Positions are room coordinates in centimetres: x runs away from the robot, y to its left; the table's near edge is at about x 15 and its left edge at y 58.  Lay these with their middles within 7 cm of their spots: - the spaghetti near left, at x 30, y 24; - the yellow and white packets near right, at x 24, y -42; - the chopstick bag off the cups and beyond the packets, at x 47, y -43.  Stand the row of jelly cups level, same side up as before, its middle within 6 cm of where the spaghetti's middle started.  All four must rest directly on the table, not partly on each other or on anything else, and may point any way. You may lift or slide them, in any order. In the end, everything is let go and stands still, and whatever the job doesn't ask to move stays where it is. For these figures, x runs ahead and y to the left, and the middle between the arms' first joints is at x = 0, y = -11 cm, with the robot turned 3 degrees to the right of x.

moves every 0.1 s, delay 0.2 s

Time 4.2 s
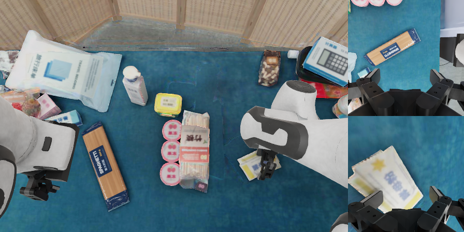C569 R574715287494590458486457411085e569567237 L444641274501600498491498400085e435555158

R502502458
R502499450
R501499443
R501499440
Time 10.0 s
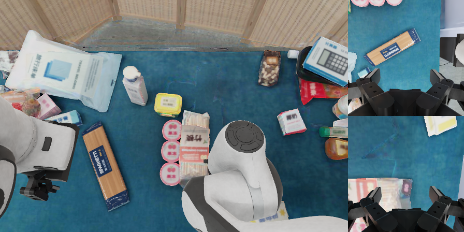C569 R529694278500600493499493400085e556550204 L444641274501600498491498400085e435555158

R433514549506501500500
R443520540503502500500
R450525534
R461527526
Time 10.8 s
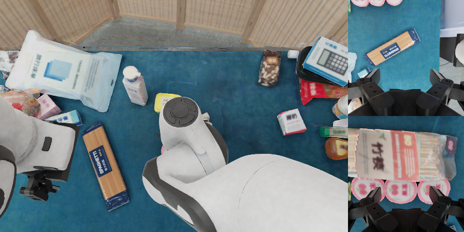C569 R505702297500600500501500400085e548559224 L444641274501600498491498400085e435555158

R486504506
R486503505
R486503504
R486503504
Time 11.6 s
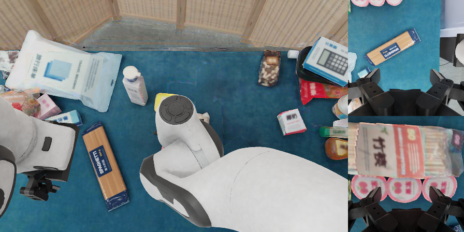C569 R503703298500600500500500400085e547561226 L444641274501600498491498400085e435555158

R492503503
R492503502
R492503502
R492503502
R492502502
R492502502
R493502501
R494502501
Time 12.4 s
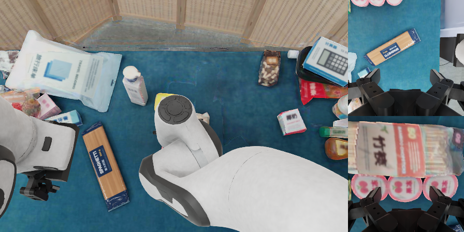C569 R503703299500600500499500400085e547561226 L444641274501600498491498400085e435555158

R495502501
R495502501
R496501501
R496501501
R496501501
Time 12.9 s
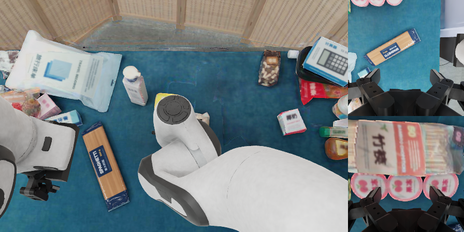C569 R502703299500600500499500400085e547561227 L444641274501600498491498400085e435555158

R497501501
R497501501
R497501501
R499505501500501500480
R501510501500502500480
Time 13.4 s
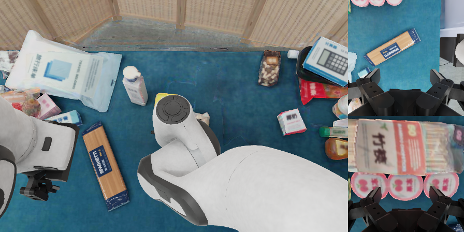C569 R502703299500600500499500400085e546561227 L444641274501600498491498400085e435555158

R506511501500501500482
R510511502500501500492
R516507501
R521504499
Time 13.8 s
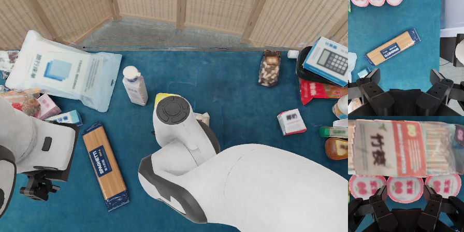C569 R503706299500600500498500400065e546562228 L444641274501600498491498400085e435555158

R526501498
R529500496
R532500496501498501517
R534500496500497501517
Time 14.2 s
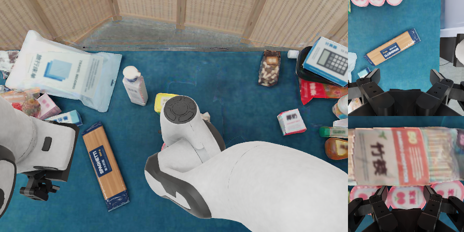C569 R508708300501600500495500400065e547563229 L444641274501600498491498400085e435555158

R531506497500497501518
R526510499501497501509
R518516501501497501500
R512521502500497501500
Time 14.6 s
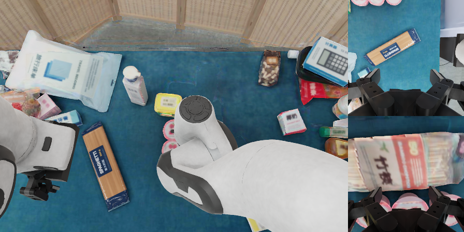C569 R517709301501600500495500400085e549563231 L444641274501600498491498400085e435555158

R509526501500497502500
R508528501500497502500
R507527502500497502500
R507526503
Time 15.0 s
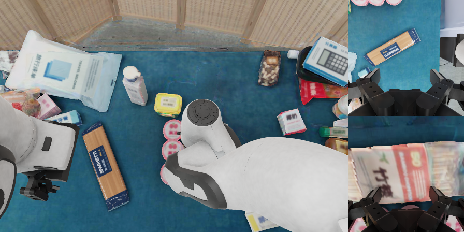C569 R520716301501600500495500400085e550565233 L444641274501600498491498400085e435555158

R515523501
R522520499
R535518497
R546515495
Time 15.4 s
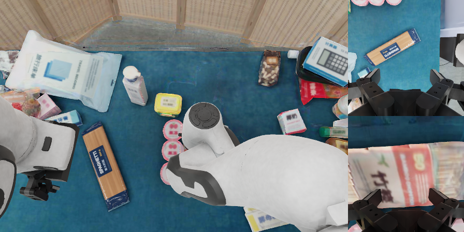C569 R521718302500600501496501400085e550567236 L444641274501600498491498400085e435555158

R554513494499497500500
R558510493499495500500
R560511491499494500500
R562512489498493500500
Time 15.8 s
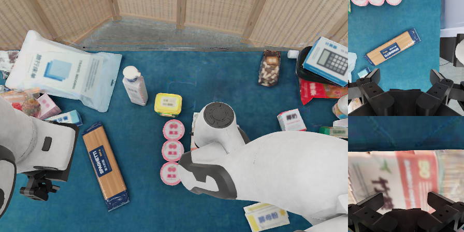C569 R532720304500600502497502400085e554568238 L444641274501600498491498400085e435555158

R562513489498492501500
R562513488498492501500
R561514488498492501500
R559514488498492501500
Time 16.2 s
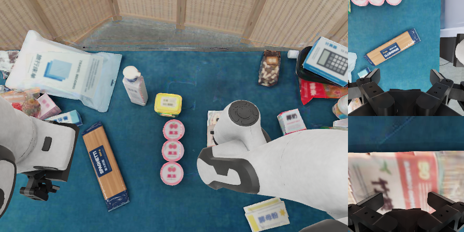C569 R547720306500600502502502400085e561568238 L444641274501600498491498400085e435555158

R557515488497492501500
R556515488497492501500
R551515489497493501500
R546515490497493502500
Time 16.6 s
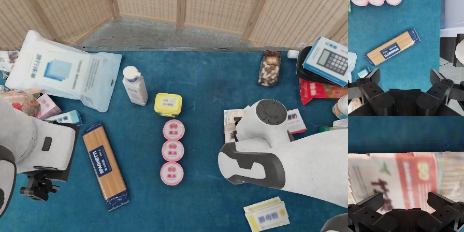C569 R563720307501600503508502400085e568568238 L444641274501600498491498400085e435555158

R537516491497494502500
R530516491497495502500
R519516492497496502500
R511516492497496502500
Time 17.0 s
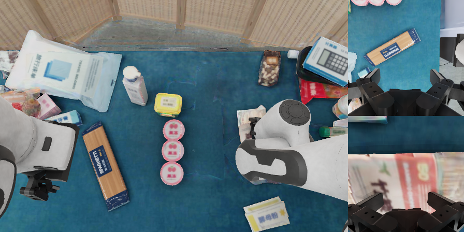C569 R575720307501600503512502401085e573568237 L444641274501600498491498400085e435555158

R506515492497497502500
R504515492497497502500
R504514491497497502500
R504514492497497502500
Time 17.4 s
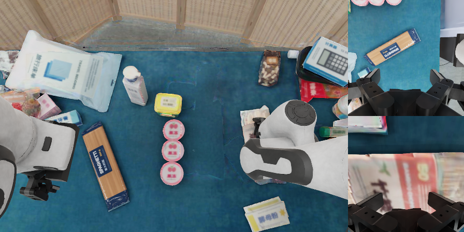C569 R577721307501600503513502401085e574568237 L444641274501600498491498400085e435555158

R504514492497497502500
R504514492497497502500
R504507492497497502500 L501510503500505500500
R503500493497497502500 L501519505500510500500
R502487495497497502500 L502535510500518500500
R501475496497497502500 L503549513500524500500
R500459495498498502500 L503564517500531500500
R499446493498498502500 L504574520500535501500
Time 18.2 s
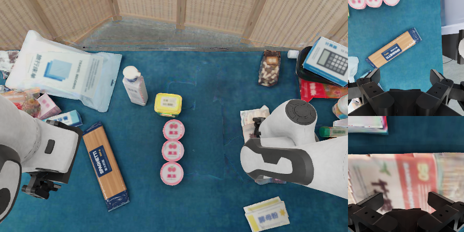C569 R577719307501600502513502401085e574567236 L444646276501600499479499402085e434553162

R499438485498498502500 L504584522499540501500
R498435477498498502500 L505589524499544501500
R499439468 L504590525499544501500
R499443461 L503589525499543502500
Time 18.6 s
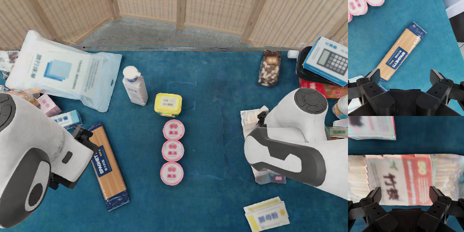C569 R577705309501600501513501401085e573561227 L446667282501600501444501417085e434549178

R500451460 L502582522499539502500
R499458461 L502576520499536502500
R499466465 L502564518499524501500
R498472469 L502556517499513501500
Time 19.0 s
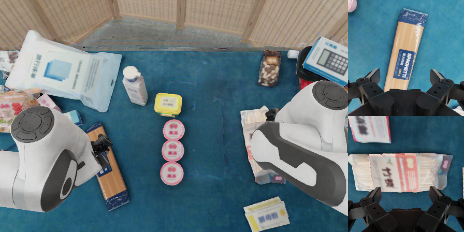C569 R578691303501600501513501401085e569553214 L447691287501600501416501446085e437548202

R498482475 L501545514499506501500
R498489480 L501537512499503501500
R497494483 L501525509
R497497485499498502500 L502515508
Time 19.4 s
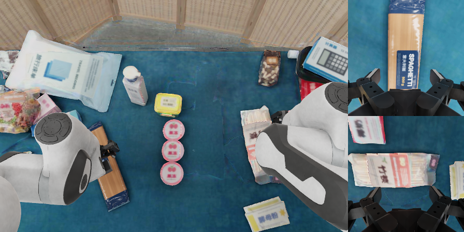C569 R578685299501600502513501401085e566551207 L447704289500600500411500455085e442552218

R497498486498498502500 L503509506
R497497487 L503505505
R498497488 L503505504
R498497488 L503505504
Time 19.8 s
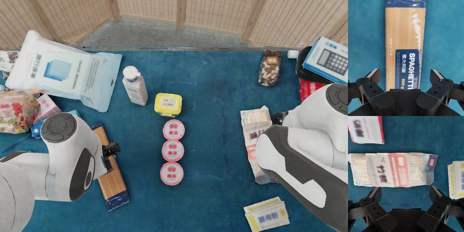C569 R578685298501600501513501401085e566550206 L446707290499600499410499456085e443553223

R498497488 L503505504
R498497488 L503505504
R498497488 L503505503
R498496489 L503505503
R499496492 L503505503
R499497495 L502505503
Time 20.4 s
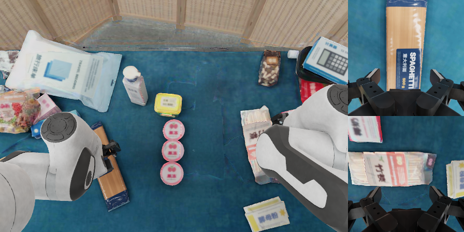C569 R578685296500600500514500401085e566550205 L447707291499600499410499456085e443553223

R499498497 L502504503
R499499498 L502504502
L502504502
L502504502
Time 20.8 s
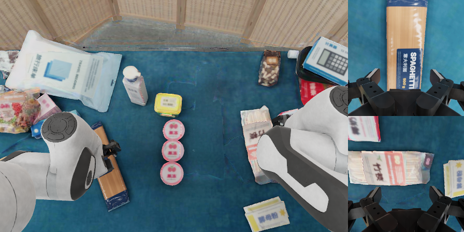C569 R578684295500600500515500401085e565550204 L447707291499600499410499456085e443554223

L502504502
L502504502
L502504502
L501503501
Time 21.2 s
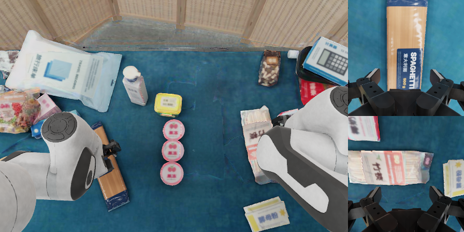C569 R578684295499600500515500401085e565550203 L447707291500600500410499456085e443554224

L500502501
hold
hold
hold
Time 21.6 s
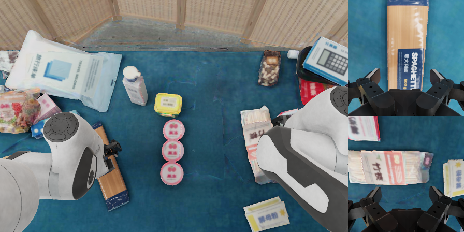C569 R578684295499600500515500401085e565550203 L447708291500600499410499456085e444554225

hold
L499505504500502499500
L499511507500503500500
L499516506
L498519505
L498519503
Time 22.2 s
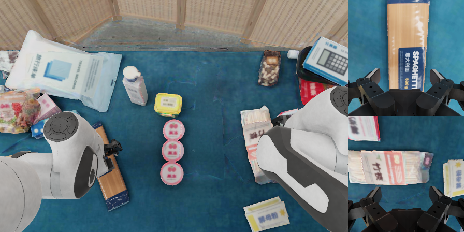C569 R578684295499600500515500401085e565550203 L447709292500600500409500458085e445555227

L497514502
L497511502
L498509502
L498507502
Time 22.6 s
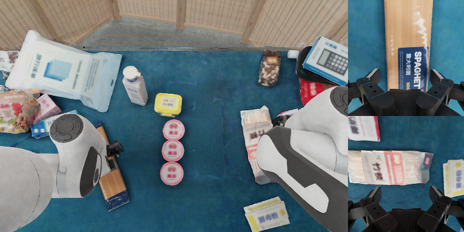C569 R578684295499600500515500401085e565550203 L447714292499600499409499459085e446558231

L498506501
L498504501
L498503499500500499460
L498501497501500499460
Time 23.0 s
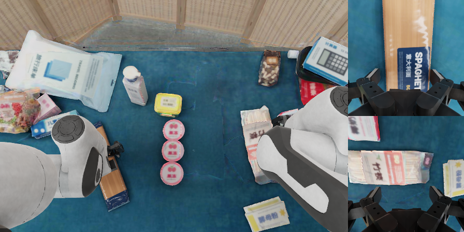C569 R578684295499600500515500401085e565550203 L447716293499600499409499459085e446559234

L498500498501500499460
L499500498501500500460
L499500497500500500460
L499500497500500500460
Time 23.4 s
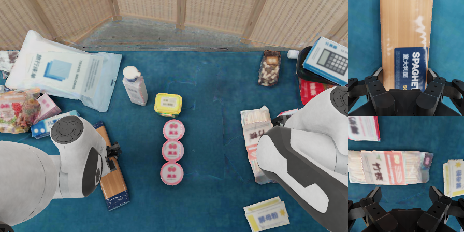C569 R578684295499600500515500401085e565550203 L447717293500600499409500459069e446559234

L499500497500500500460
L499500497
L499500497
L499500497
L499492496
L498485495500502500490
L494473491500504500490
L489461487500506500490
L475453477500508500490
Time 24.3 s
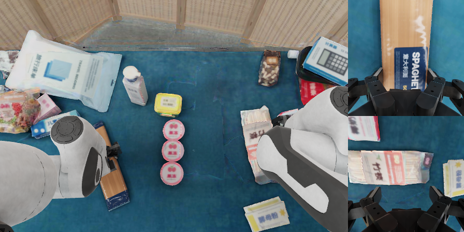C569 R578684295499600500515500401085e565550203 L447716292500600499409500459069e445558232

L463450468501509500490
L449459458501510499490
L440469450501511499490
L439481449500511499490
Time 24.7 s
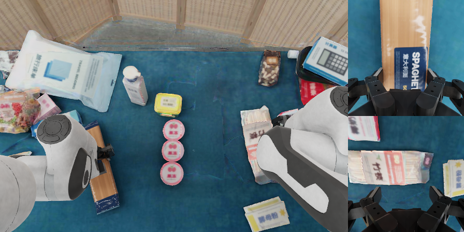C569 R578684295499600500515500401085e565550203 L439708288499600499406499467068e441554224

L444490451500511499490
L456500461501509499490
L467508470502507499490
L480513480502504499490
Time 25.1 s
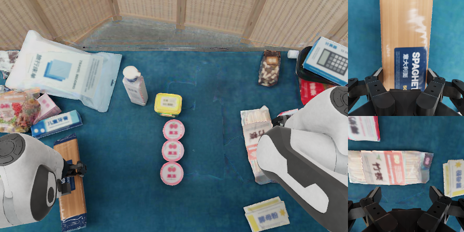C569 R578684295499600500515500401085e565550203 L420707275500600498403499476068e435551217

L488518487502502500490
L495519493
L499518496
L500514498
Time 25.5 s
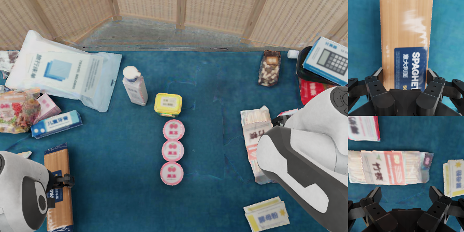C569 R578684295499600500515500401085e565550203 L414712270500600499402500478068e433552220

L499510501
L498506504
L497503505e487503504
L497502505e488501501
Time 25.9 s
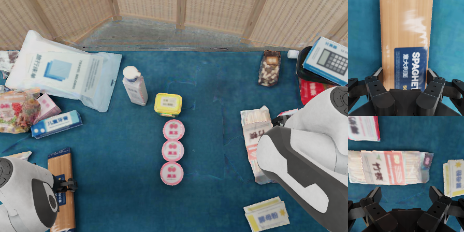C569 R578684295499600500515500401085e565550203 L415716268500600499402499479069e433555226

L497502505
L498502504
L498502503
L498502503
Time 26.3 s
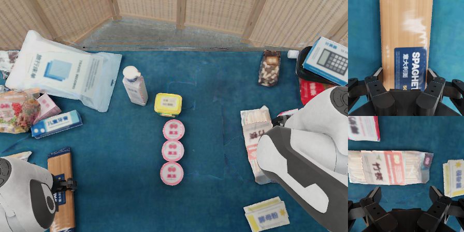C569 R578684295499600500515500401085e565550203 L415716268500600499402500480069e431555226

L498502503
L498502503
L499502503
L499502503501500501516
L499502503501500501516
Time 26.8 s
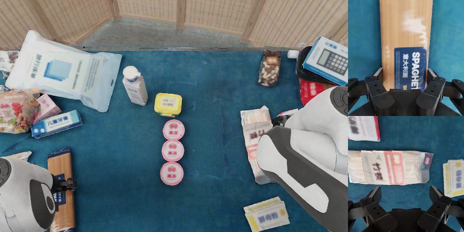C569 R578684295499600500515500401085e565550203 L415716269500600499402500480069e431555226

L499502503501500501516
L499501502500500500510
hold
hold
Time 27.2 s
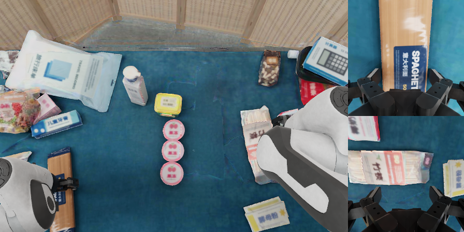C569 R578684295499600500515500401085e565550203 L414717269500600500402500480084e431555227

hold
hold
hold
hold
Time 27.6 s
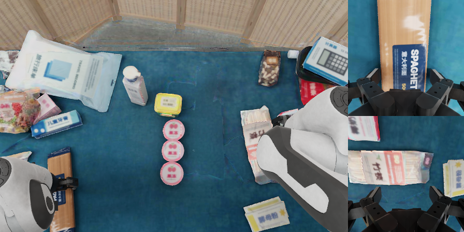C569 R578684295499600500515500401085e565550203 L414717270500600500402500480084e431555227

hold
hold
L501494497
L502488495
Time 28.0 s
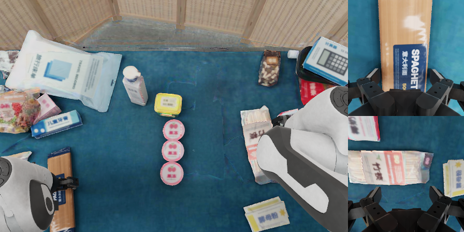C569 R578684295499600500515500401085e565550203 L414717270500600500402500480084e430555227

L503476496
L504463498500501500500
L515451502501502500500
L527443504502503499500
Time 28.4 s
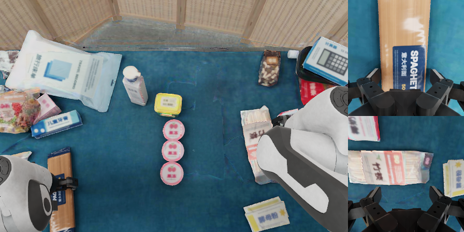C569 R578684295499600500515500401085e565550203 L413715269499600498402499481084e431554222

L548451509503504499500
L565461512503505498500
L579476514502506498500
L585487515501506499500
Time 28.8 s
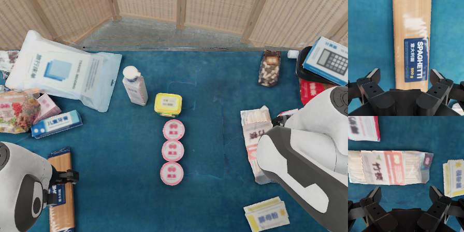C569 R578684295499600500515500401085e565550203 L422702274499600499401499484084e434549209

L586494518500505499500
L584496522500504498500
L583498526499504498500
L582500527498504498500
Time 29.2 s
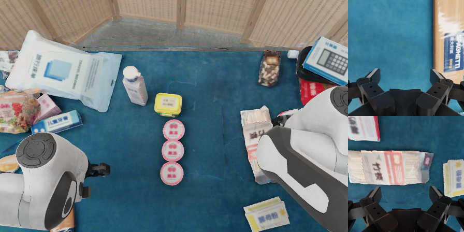C569 R578684295499600500515500401085e565550203 L447698280498600501400498491084e439549207

L582502528498504498500
L582503528498504498500
L578504527498504499500
L574504525498504499500
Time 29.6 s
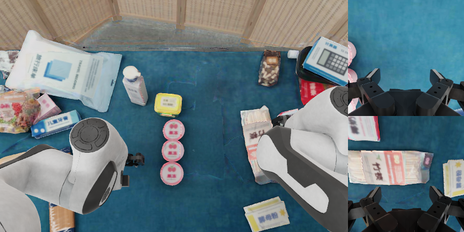C569 R578684295499600500515500401085e565550203 L471697288499600502400499497084e445550213

L565508523498504499500
L557511522498504500500
L545517519
L537520516
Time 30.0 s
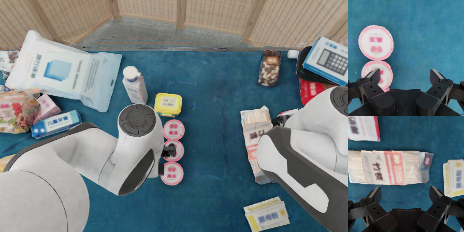C569 R578684295499600500515500401085e565550203 L492698294500600501400500501084e451554222

L528521512
L521519509
L514513507
L509506506
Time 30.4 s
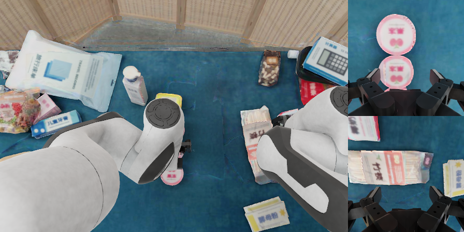C569 R578684295499600500515500401085e565550203 L500704298500600499400500502084e456558229

L506501505
L505498504
L504497503
L504497503
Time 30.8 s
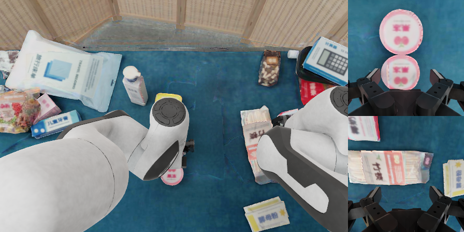C569 R578684295499600500515500401085e565550203 L502706298500600499400500502084e457560232

L503498502
L501499501
hold
hold
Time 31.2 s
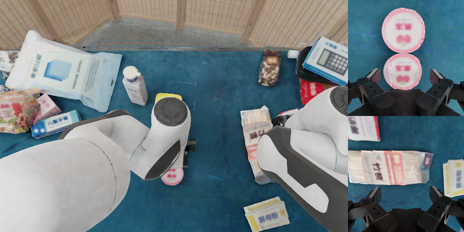C569 R578684295499600500515500401085e565550203 L503705299500600499400500503084e457561232

hold
L503505505
L506510508
L507511509
L506514507
L504515505
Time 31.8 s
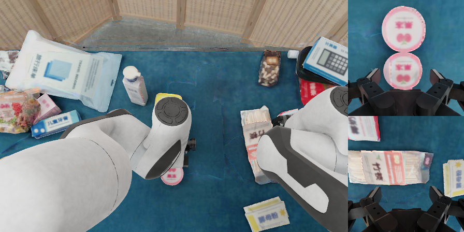C569 R578684295499600500515500401085e565550203 L503706300500600499400500503084e458561233

L503514504
L502513503
L502512503
L502509503
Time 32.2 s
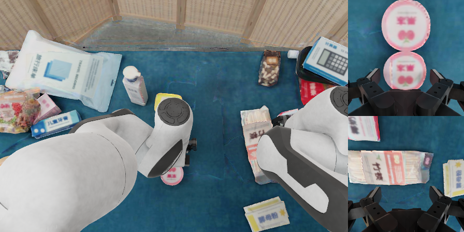C569 R578684295499600500515500401085e565550203 L504710300499600499400499503084e460564236

L502507503
L502505503
L501503501501499499460
L500502500501499499460
